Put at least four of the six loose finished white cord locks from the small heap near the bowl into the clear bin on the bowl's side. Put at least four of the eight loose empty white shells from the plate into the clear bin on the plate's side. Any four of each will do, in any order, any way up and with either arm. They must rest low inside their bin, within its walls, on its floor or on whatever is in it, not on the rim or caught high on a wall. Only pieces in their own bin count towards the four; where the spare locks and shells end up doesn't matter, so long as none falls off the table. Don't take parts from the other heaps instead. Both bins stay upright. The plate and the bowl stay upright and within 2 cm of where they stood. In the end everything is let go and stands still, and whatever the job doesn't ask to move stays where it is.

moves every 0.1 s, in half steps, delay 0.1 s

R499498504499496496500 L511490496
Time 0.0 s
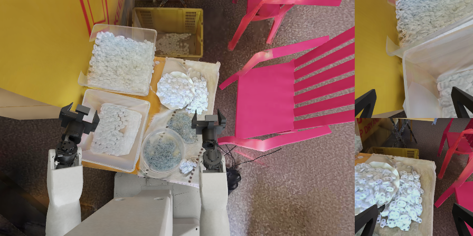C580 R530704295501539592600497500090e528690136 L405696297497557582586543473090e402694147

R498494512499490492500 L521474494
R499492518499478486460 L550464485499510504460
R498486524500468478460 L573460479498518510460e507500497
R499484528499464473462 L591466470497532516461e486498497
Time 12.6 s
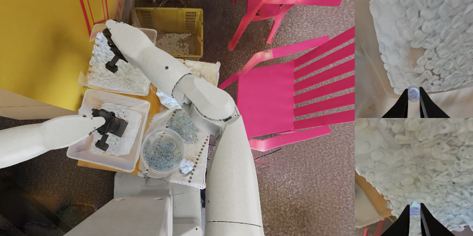C580 R445711353500600501417499556013e522639277 L435718278500600503409499541013e337638237

R500544500 L507578483
R498520500 L510532492
R500506500 L505506507
R494498499 L503496507
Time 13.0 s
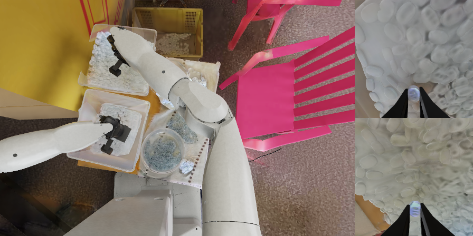C580 R447720353500600500417500556013e519643276 L435733274500600499410501543013e340646234

R494498497
hold
hold
hold
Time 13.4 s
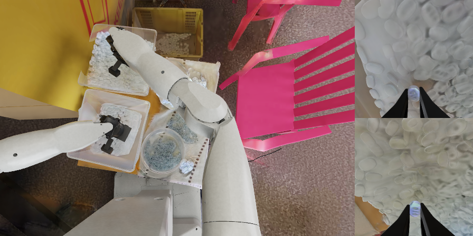C580 R446719352500600500417500556013e518643276 L435733274501600499410501543013e340646234

hold
R502500500500500500514 L500500500500500500514
R500500500500498500513 L500500500500500500509
R500500500500498500511 L500500500500502500508
hold
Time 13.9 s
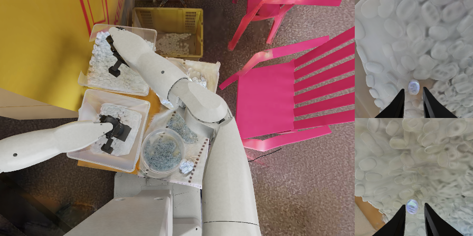C580 R446719352500600500417500555023e518643276 L435733274500600499409501543022e340646234

hold
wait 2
R500484500 L500478500
R500470500 L498454500
R498440502 L504410499
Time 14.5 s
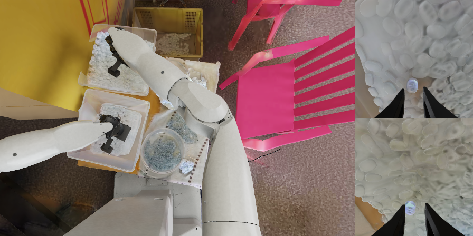C580 R444718352500600500416499554024e519642276 L435731274500600499410500543022e339644235

R505416505 L506380501502504498500
R523402498502506500500 L528368493504512499500
R535398486502508500500 L546370484504518501500
R563422467500510500500 L575386467504526501500
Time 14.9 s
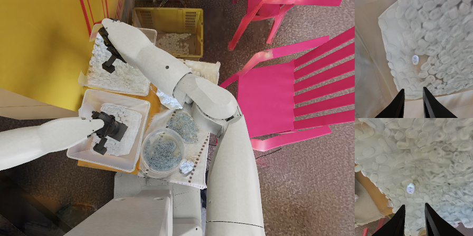C580 R445702350499600501417499555024e526638278 L437709273499600500411499546022e338637239

R584446454500514500500 L600400453504532501500
R600472443498518500500 L614422444504536501500
R607490436498520498500e628484477 L621434439502536500500
R606506432498522500500e625484470 L625450438502536500500e620472609
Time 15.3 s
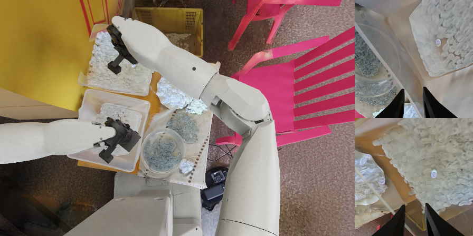C580 R458691342499600502422498563024e546635277 L455691264498600502423497563022e348633253

R606508434498524498500 L633458431502536502500e642464613
R603510438500528500500 L644468425506536503500e669468612
R601522437498528500500 L658476415506538503500e696474605
R597540434498526500500e597500447 L672494405504536503500e720488595
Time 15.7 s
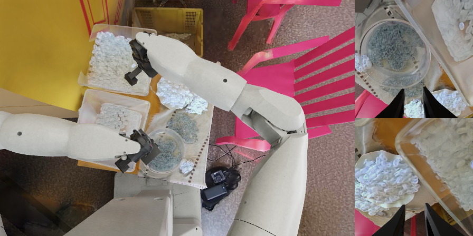C580 R476692329500600502434498575024e566633270 L472685255498600504434496575022e366630267

R593548434498526500500e592500444 L685512391504532503500e743498581
R588550439498526500500 L692540385504526503500e754524559
R581554446498524500500 L700566376502520502500e762548536
R565576455498522500500 L683610379502516502500e735582506
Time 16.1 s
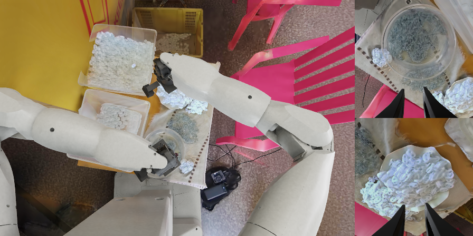C580 R492701318500600502448498585024e582635259 L489686247497600504441495581022e387631275

R550588462498520500500 L666650382502514500500e706616475
R527586474496518499500 L620684398500510500500e642642449
R511578486496514499500 L573706414498508500500e577660423
R501554496498510500500 L538690436496506499500e528652412
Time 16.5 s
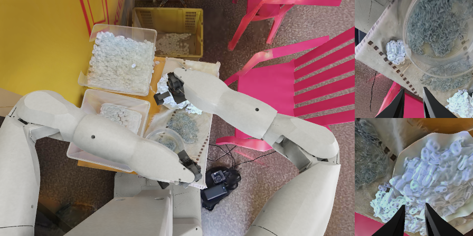C580 R501716312500600501459499591024e588640252 L505702238497600507445492583022e405640275

R496536497498506500500 L511666461e494634409
R496518499 L502624478e486606422
R496512499 L497586481e483580436
R498508500 L495548483e488554455
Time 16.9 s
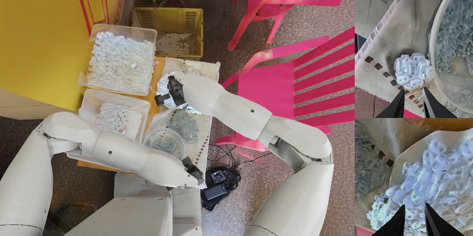C580 R501722312501600500463500593024e587644251 L508726233497600507447493585022e407659264

R500508500 L498520489
R498510498 L502508500
R498510498 L504508503
R498508498 L500506498e497518483
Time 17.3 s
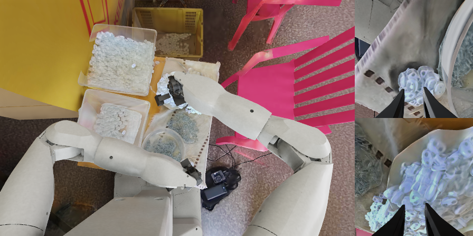C580 R501723312501600501463500593024e586644251 L508731231497600505447494584022e406665258

R498506500 Le497516485
L501502494
L497506495
L498504498
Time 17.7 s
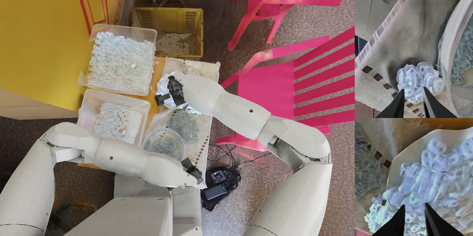C580 R501724312501600501463500593024e586644251 L508730232498600506447494584022e405667257

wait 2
R498508498 L498506498
R499512496 L499512494
R501516494 L499516494
R501518494 L499518494
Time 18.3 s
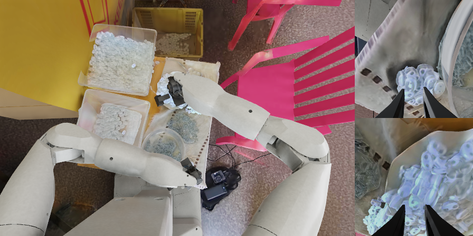C580 R500725312500600501463500593024e586645251 L508732232498600506447494584022e405668256

R500514498 L501514496e498520479
R498512500 L500512498e496522477
R498508500 L497512493
R500506500 L498508498
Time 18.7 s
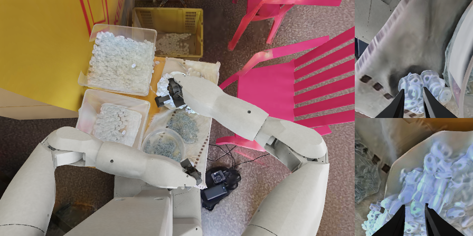C580 R500728312500600500464500593024e585646250 L508734231498600505447494585022e405670253

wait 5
L500498500
hold
hold
R500500500500500500477 L500498500500500500479
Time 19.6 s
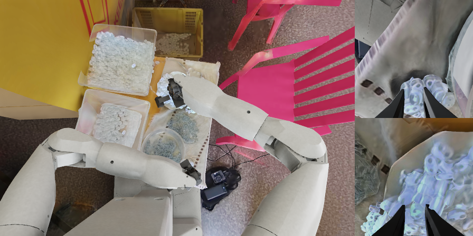C580 R500728311501600500463500593024e585646250 L508735230497600505447494584022e404671252

R500500500500500500477 L500498500500500500479
R500500500500500500489 L500500500500500500489
R500500500500500500488 L500500502500500500488
R500500500500500500488 L500500500500500500489
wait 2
R500494500 L500494500
R500488500 L500486500
R500476500 L500464500
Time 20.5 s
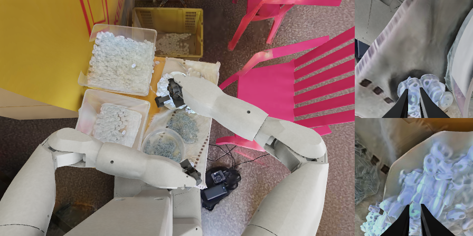C580 R500728312500600500463500593013e585646250 L508735230497600505447494585013e404671253

R500468500 L500444500500498500490
R495442507500496500490 L503406505500492498490
R496424513502492500490 L502380509500490498490
R480404531502486500490 L486372530500484498490e496418568
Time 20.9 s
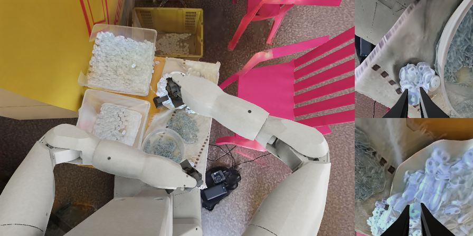C580 R499722311501600499461501592013e585644252 L507722230496600504444494583013e404666257

R468396541502482500490 L468380553500480498490e474398577
R451402554504478501490 L437392578502474498490e432390569
R434410559504474503490 L412398594502468498490e397390552
R426426562502472502490 L390420600502464498490e369400527
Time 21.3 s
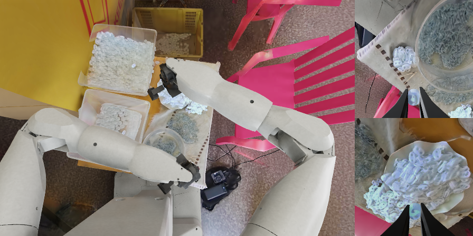C580 R493705318501600501449500586013e582636259 L501701238498600502434497575013e399652267

R423434565500472500490 L381442592500462498490
R418446568500472500490 L372462586498462498490e349430479
R412454571502472502490 L363474583496460497490e340434461
R410470571502474502490 L351484593498458498490e334440441
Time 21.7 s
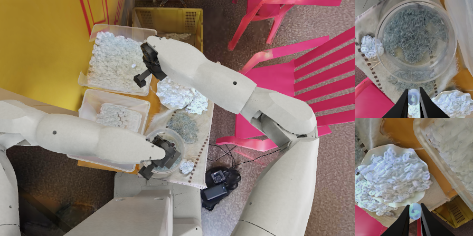C580 R479694331500600501433500574013e568632270 L484691253499600502421498561013e378639269

R410480571500474500490e397470550 L339492605498456498490e329446422
R410498569500476500490e390474547 L330514605498456498490e331462402
R409504573502478500490 L320536603496458497490e338476385
R412522569502484502490 L319570599498462500490e354494378
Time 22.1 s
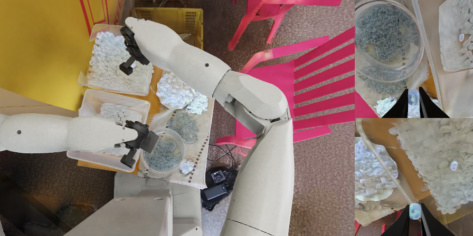C580 R464693345500600501421500561013e549628278 L466690265500600501411499546013e358633261

R418546560500488500490 L321598599498466500490e372510375
R433574547498494500490 L342638577496474501490e406536383
R443594534e384538491 L366666553495482503490e439552399
R462596517 L413672521495490503490e476564429
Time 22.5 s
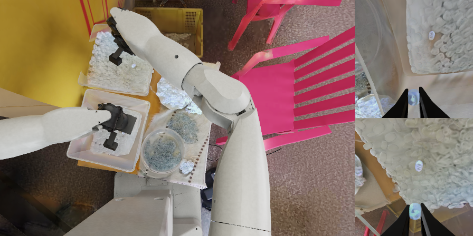C580 R450704359499600502417498555013e526631281 L442707283502600503405500531013e343636245

R475588502 L460660495493496503490e506568456
R487562496 L493612482494500501490
R498544502 L509574485
R502520502 L509532496
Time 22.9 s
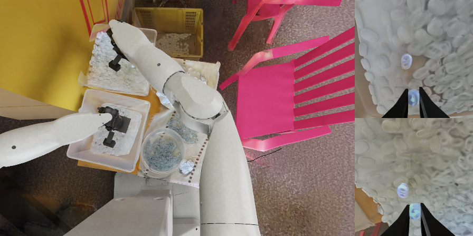C580 R446718358499600500416500555013e515637278 L436730281500600500405500530013e341644238

R501504504 L503508507
hold
R496496501
R496496499
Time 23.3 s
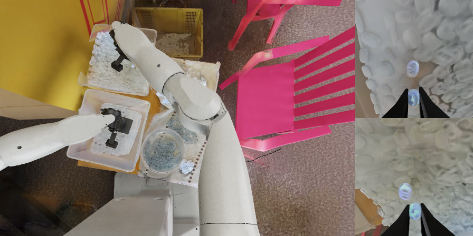C580 R448720358500600500417500556013e514638278 L437733281500600499405501530013e343646238

R498496502
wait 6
R500500498500500500515 L500500498500500500514
R500500500500500500515 L500500500500500500511
R500500500500500500514 L498500500500500500509
hold
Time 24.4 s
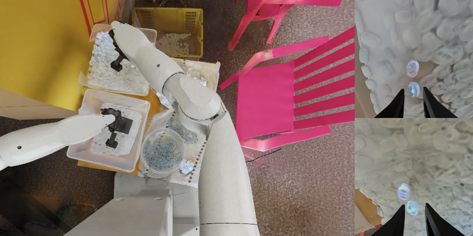C580 R447720358500600500417500555026e514638278 L437733281500600499405501530022e343646238

hold
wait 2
R500482500 L500476500
R500462500 L500452500
R498424502 L504406501
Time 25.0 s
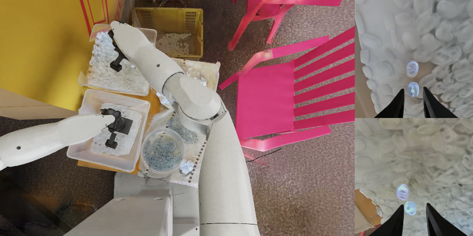C580 R446718358499600500416499555027e515637278 L437731280500600499405500530022e342645238

R507396505 L505372505
R527386495 L525358494502496498500
R544392484502504500500 L541362485504492499500
R579436456500506500500 L572386460502488498500
